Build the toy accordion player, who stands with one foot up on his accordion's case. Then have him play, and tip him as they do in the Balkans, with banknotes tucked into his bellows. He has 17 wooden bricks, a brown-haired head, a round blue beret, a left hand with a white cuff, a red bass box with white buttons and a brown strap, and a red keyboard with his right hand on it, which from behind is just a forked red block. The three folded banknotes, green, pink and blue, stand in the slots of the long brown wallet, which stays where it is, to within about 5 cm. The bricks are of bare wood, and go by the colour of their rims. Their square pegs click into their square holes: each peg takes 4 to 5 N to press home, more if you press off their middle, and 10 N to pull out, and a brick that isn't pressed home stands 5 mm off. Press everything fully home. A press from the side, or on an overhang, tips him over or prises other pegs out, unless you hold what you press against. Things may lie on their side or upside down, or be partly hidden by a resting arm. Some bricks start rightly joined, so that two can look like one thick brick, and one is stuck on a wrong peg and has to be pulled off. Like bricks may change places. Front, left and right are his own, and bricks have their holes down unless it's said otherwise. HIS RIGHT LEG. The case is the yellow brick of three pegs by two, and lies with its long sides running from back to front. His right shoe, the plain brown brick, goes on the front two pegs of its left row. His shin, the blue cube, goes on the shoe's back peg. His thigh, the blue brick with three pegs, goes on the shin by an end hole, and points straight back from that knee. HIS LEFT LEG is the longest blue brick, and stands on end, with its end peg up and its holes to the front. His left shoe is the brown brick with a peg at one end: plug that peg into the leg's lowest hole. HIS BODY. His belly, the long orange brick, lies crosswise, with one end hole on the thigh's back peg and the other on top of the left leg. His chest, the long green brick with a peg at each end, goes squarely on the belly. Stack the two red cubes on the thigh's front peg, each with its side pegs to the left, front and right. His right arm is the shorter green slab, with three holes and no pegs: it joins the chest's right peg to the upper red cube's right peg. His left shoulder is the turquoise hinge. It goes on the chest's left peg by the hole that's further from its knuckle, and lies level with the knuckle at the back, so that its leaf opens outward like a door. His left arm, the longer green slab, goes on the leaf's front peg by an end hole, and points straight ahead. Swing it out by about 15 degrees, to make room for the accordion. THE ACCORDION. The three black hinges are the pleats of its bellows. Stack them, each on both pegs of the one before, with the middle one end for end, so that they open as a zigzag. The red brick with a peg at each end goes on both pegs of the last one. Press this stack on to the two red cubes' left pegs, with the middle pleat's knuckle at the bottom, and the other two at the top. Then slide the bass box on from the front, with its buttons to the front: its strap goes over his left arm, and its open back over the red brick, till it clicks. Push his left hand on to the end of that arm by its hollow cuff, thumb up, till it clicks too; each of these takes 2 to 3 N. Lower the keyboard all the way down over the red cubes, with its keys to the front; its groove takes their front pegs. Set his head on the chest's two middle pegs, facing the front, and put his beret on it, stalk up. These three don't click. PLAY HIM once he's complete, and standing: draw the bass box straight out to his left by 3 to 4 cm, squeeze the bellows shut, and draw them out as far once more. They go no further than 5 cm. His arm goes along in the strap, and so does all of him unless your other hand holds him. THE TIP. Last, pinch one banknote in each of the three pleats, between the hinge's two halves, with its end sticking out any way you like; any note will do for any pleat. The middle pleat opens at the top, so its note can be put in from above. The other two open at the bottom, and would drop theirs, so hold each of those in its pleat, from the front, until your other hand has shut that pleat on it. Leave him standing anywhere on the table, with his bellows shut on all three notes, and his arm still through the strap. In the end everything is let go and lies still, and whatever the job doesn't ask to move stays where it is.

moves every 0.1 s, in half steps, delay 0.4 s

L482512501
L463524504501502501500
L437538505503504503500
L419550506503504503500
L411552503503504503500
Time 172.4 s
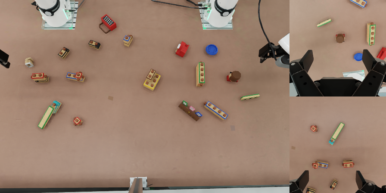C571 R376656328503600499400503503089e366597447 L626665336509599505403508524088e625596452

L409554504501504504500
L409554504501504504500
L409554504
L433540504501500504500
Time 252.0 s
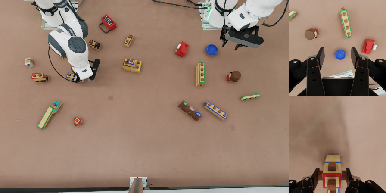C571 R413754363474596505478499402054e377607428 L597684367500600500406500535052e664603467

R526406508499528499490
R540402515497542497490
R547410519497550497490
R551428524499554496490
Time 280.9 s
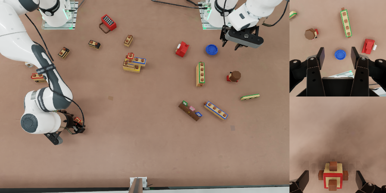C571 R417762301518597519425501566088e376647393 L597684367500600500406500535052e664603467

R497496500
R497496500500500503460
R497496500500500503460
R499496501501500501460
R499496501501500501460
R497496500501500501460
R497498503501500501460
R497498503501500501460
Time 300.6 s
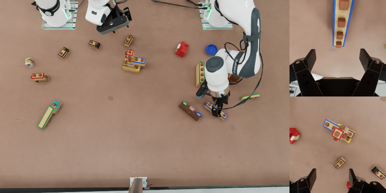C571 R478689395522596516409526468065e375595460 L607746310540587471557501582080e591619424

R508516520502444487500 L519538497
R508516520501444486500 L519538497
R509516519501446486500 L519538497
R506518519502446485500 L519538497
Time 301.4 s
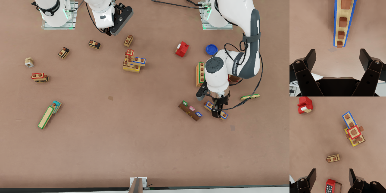C571 R476694399521595523443531424065e375596460 L607746310540587470557501582080e590620423

R509524519502446482500 L504512496
R509526519502446482500
R508528517502448482500 L494494500
R508530517501448480500 L496492501
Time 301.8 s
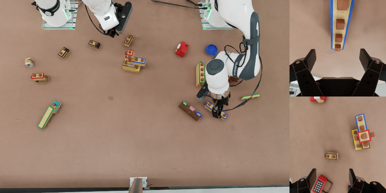C571 R476697401521594526468532411065e376596459 L610750310540587471558500581080e590622422

R509534516501448480500 L497492503
R511536515500448479500 L498492504
R512540513500448479500 L498492504
R514544512498450477500 L498492504
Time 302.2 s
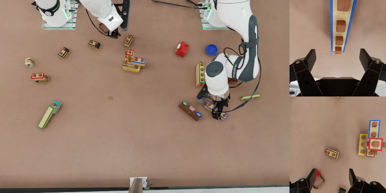C571 R475700404520593531496532405065e377596458 L610751309541587471558500581080e589623421

R514548512498450477500 L498492504
R512550513498450477500 L498492504
R513554515498450477500 L500492506
R513558515500450476500 L500494506
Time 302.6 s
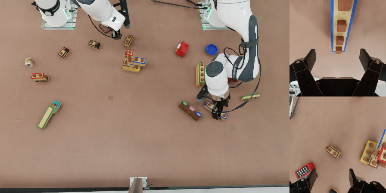C571 R474706406520592534524529408065e378596457 L610751309541587471558500581080e589623421

R515564516500450476500 L500494506
R513570515500450476500 L500494506
R515576516498450474500 L500494506
R516582518498450474500 L500494506
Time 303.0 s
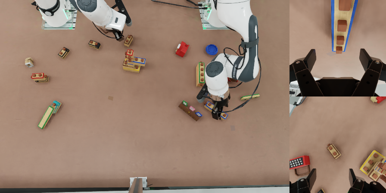C571 R473713408520591537550523417065e380597455 L609751309541587471558500581080e589623421

R517590522498452474500 L500494506
R519596524498452474500 L500494506
R520574519499466482500 L500494506
R520572519499472484500 L500494506
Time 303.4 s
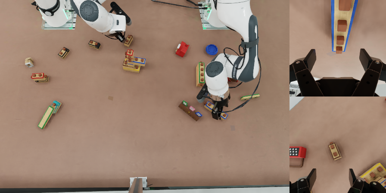C571 R473723410520589541573515433065e383599451 L609751309541587471558500581080e589623421

R522564518501476486500 L500494506
R520562519501478486500 L501496507
R519548515501484489500 L502498509
R519542515502490493500 L502500509
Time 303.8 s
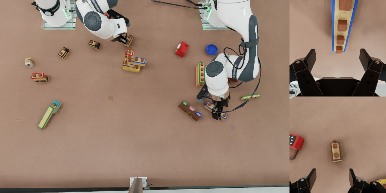C571 R473735413519588543586507449065e388601446 L609751308540587471558500581080e589623421

R519536515502496493500 L504502510
R519532515503498494500 L504502510
R518530514503498494500 L504502510
R515526511 L504502510
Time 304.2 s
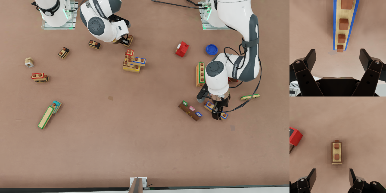C571 R474742416518588544590502457065e391603443 L609750308540587470558501581080e590623421

R517524509 L504502510
R517524509 L502502509
R518524511 L501500507
R518526514 L501500504
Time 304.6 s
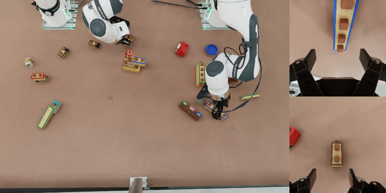C571 R475746418519588544591501458065e393605442 L609750308540587470558501581080e590623421

R516522512
R515518508
R514512506
R514510504
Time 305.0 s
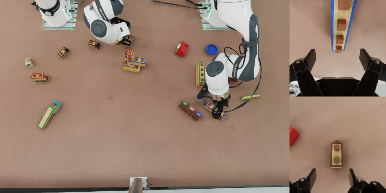C571 R475748418519588544591501459065e394605441 L610751309540587471558500581080e590623421

R514508504
R514508504
R514508504
R514508504
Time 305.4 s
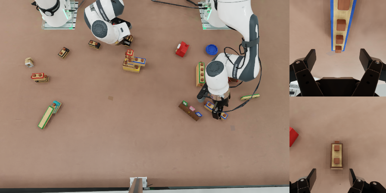C571 R475749419519588545591501459065e395606440 L610751309540587471558500581080e590623421

R514508504
R513508502
R510508502
R507504499
R507502496
R506498495
R507498493
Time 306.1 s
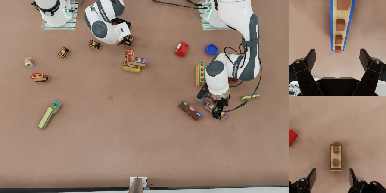C571 R476750420520587545591501459065e395606440 L610751309540587471558500581080e590623421

R507496493
R506496495
R506498495
R506498495
R506498495
R506498495
R506498495
R506498495
R503498497
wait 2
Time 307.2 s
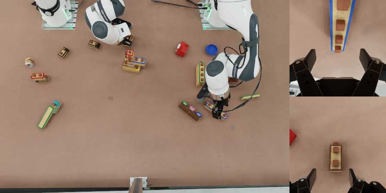C571 R477750420520587545591500459065e396607440 L610750309540587471558500581080e590623421

hold
R504514507 L506516495
R508528512499500499500 L513528491
R509532513 L515532487
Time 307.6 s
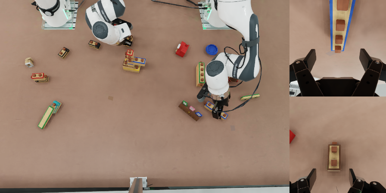C571 R477750420520587545591500458065e396607439 L610751309540587471558500581080e590623421

R509536513 L516538482
R508532515 L517542477
R508526515 L513542472
R508520512 L509542471
R507510507 L503536470
R507510507 L502534469
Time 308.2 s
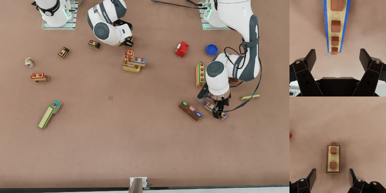C571 R478755421521587545591500459065e398609438 L612753310542587473558498582080e589624420

R508510506 L500534467
R508514509 L500534465
R508512509 L500534465
R507510507 L499530466
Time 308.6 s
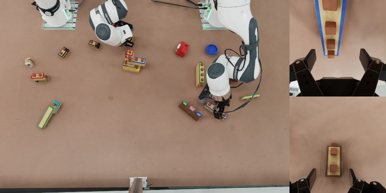C571 R479758423520587545591500459065e400610437 L614756310542587473558498582080e589625419

R507504505 L499526469
R506500503 L496524471
R507498502 L494522473
R504498502 L494522473
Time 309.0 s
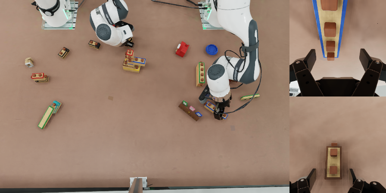C571 R479760424520587545591500459065e401611436 L615757310542587473558498582080e589626418

R504498502 L494522473
R503500503 L494522473
R503500503 L497520476
R503500503 L499516482
R503500503 L501508489
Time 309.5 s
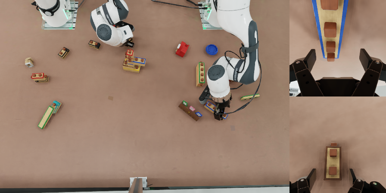C571 R479760424521587545591500459065e401611436 L614758309542587472558498582080e589627417

R503500503 L499502496
R503500503 L496496501
L496494504
L497494506
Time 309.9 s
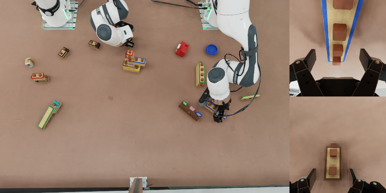C571 R479760424521587545591500459065e401611436 L614761306541587471558500581080e589629415

L498494507
R496498498 L500496508
R496498498 L500496508
L500496508
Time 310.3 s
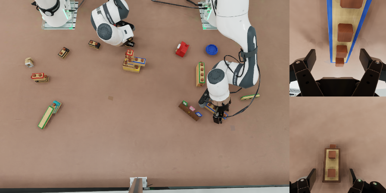C571 R480760424521587544591499459065e401611436 L614761305541587471558500581080e589630414

L500496508
L500496508
L500496508
L500496508
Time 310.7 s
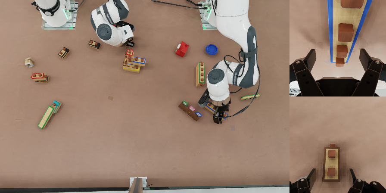C571 R480760424521587544591499458065e401611436 L614761305541587471558500581080e589630414

L500496508
L500496508
L500496508
L500496508
L500494508
L500494506
L500494503
L500496503
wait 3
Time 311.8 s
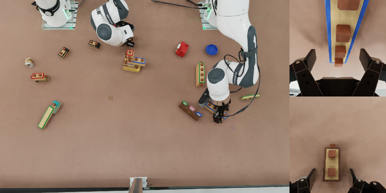C571 R480760424521587544591499458065e401611436 L614760306540587471558500581080e589630415

R500498500500500500460 L501498501501500499460
R500498500500500500460 L501498501501500499460
R500498500500500500460 L501498501501500499460
R500498500500500500460 L501498501500500500460
R500498500500500500469 L501498501500500500460
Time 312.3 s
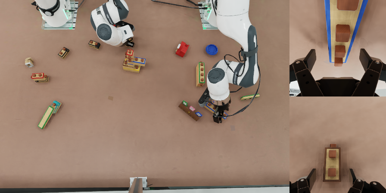C571 R480760424521587545591499458064e401611436 L614760306540587471558500581080e589630415

R500498500500500500469 L501498501500500500460
R500498500500500500469 L501498501499500499468
L501498499499500499468
L501498499499500499468
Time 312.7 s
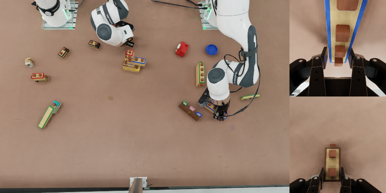C571 R480760424521587545591499458032e401611436 L614760306540587471559500581033e589630415

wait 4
L503478497
L503458497
L489432502501498504490
L477414510505498509490
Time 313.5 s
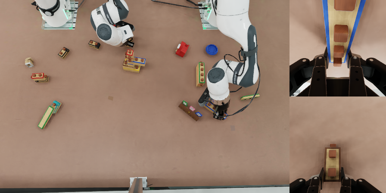C571 R480760424521587545591499458032e401611436 L614760306540587471559500581032e589629415

L469410517508498512490
R499486501 L454414523510498518490
R499474501 L440422530512496522490
R499462501 L432430529513496526490
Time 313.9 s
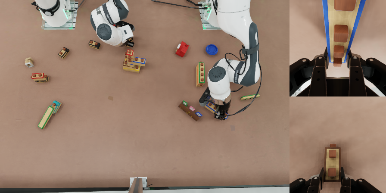C571 R480760424521587544591499458032e401611436 L613754305540587471558501582032e591626418

R497466500 L448450520509496522490
R479456495501504501490 L447458519510496523490
R462450491500510503490 L440460520510496526490
R448442488500514503490 L428460522514494530490
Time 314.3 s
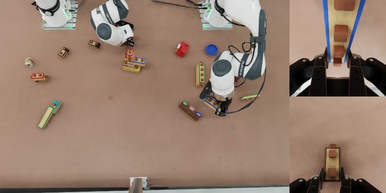C571 R480758424522587545591499459032e400610437 L605741309534591476556502583032e596618423

R455450489500514503490 L441464513510496523490
R446454485500520503490 L439464510512496525490
R439458477500526503490 L432468508511494527490
R428460471501530501490 L422470509513494532490
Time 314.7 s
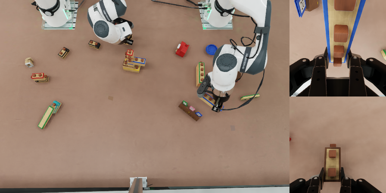C571 R477751422523587544590498457032e396606440 L596735313523595481554504584032e600613427

R442468474501524501490 L439476501509494524490
R444472467501528501490 L435478502509494524490
R448474461501534501490 L427480506511494527490
R447478453503538500490 L417480510514494530490
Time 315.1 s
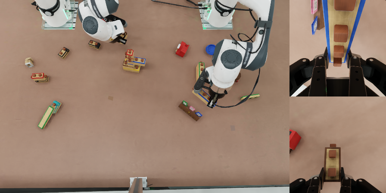C571 R469745419526587542586498449032e388602445 L586731318510599488551506586032e602610429

R452482444503540500490 L410480511514492533490
R458486438501542501490 L409482510515492535490
R466488436501542501490 L410484508514492533490
R476492432500542500490 L410486508512492535490
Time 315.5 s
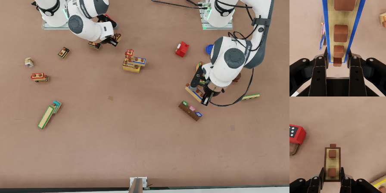C571 R460742413531587538578499438032e383599449 L575729321498600493547507588032e603609430

R482494430499542501490 L408488508514492536490
R487496429499542501490 L410490508515492535490e514512474
R488498427499542501490 L410492508515492535490e513514472
R491498425499542501490 L408492505514492536490
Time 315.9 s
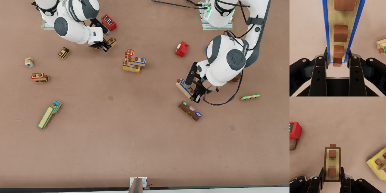C571 R453740404538587533565500424032e379598451 L561728326482598500542508590032e604609429

R492500423500542500490 L411494503514492536490
R497500419501542501490 L408500503515492535490
R501502415501542501490 L406508501515490535490
R506504411501542501490 L408512500515490535490
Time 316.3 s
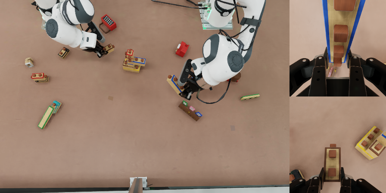C571 R450740395543587525550500413032e378598450 L547727331465593506537508592032e605610429

R516508407500542500490 L407518498515492535490
R522514405500542500490 L405520497515492538490
R525520402501542501490 L405522494515490538490
R536526400503540500490 L405528494515490538490
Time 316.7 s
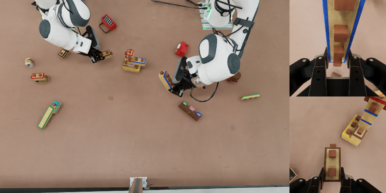C571 R447739386546587516533500405032e377598449 L534726337450586511532507594032e604611427

R546532396503540500490 L407534493515490535490
R555534394503540500490 L406540491514490536490
R547532415501532501490 L429530481511492527490
R559538419500528500490 L435540478510492526490
